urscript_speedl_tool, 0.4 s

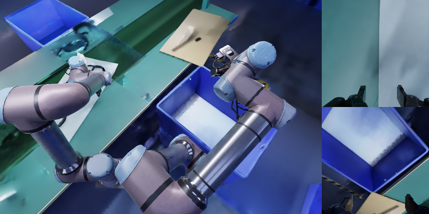R 288 630 524, 0 88 48, -100 -1 2, 88. L -463 995 673, 0 100 0, -94 0 34, 55. Camera 1056, -1 87 49, 100 1 0

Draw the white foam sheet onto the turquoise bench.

speedl(in_tool([0.000, 0.000, 0.000, 0.00, 0.00, 0.00]), a=5) # right
rq_move(0) # right
speedl(in_tool([0.001, 0.003, 0.046, 0.00, 0.00, 0.00]), a=5) # left
rq_move(95) # left
